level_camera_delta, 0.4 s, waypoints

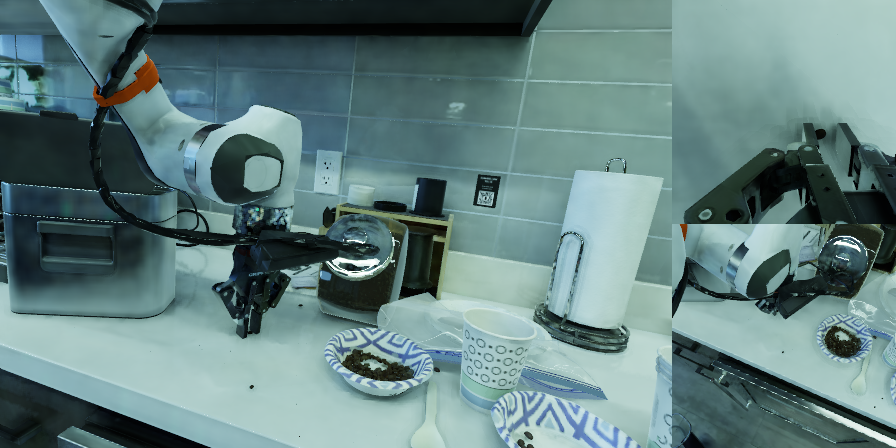R -116 287 548, -7 99 7, -69 0 -73, 21. Camera 300, 2 18 98, 99 -10 0

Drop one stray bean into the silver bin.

R501503502500500500501
